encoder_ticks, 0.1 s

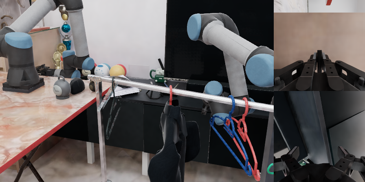R joints -139 -14 127 -255 -117 129, 355 -259 610, 82 12 -55, -56 25 -79, 84. L joints -201 -34 115 -81 -23 90, 424 825 675, -4 100 0, 1 0 100, 10. Camera -1286 -336 1213, 91 26 -32, 27 -96 0
469,1888,3498,-853,718,3515,84,-236,1661,3356,1127,1784,3076,10

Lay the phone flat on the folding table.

469,1888,3498,-853,718,3515,85,-284,1563,3405,1175,1737,3075,0
